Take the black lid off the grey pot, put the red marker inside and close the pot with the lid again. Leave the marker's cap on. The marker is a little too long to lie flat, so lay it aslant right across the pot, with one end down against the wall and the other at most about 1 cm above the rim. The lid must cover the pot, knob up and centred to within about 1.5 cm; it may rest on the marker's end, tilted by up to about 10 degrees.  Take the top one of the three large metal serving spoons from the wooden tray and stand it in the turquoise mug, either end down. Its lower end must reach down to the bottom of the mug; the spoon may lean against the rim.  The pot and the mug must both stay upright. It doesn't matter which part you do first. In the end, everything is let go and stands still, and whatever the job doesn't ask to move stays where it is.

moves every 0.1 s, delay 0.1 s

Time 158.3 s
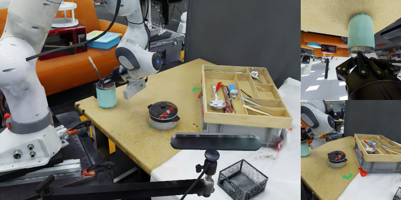C531 R440654542429549550443501418006e455520455

R501503502
R501502501
hold
hold
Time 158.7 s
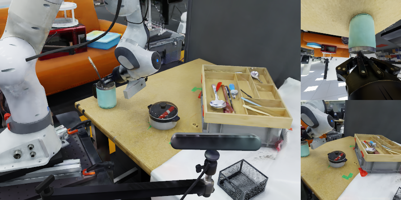C531 R441654542429550550444503417006e455520455

hold
hold
hold
hold
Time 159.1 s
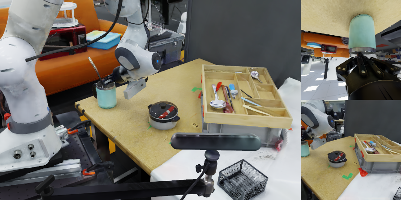C531 R441655542429550550444503417006e456521454

R500501500
R500502500
R500503500
R500504500
R500503500499500501514e509506493
R500502500500500501510e509506491
R500500500500501501509
hold
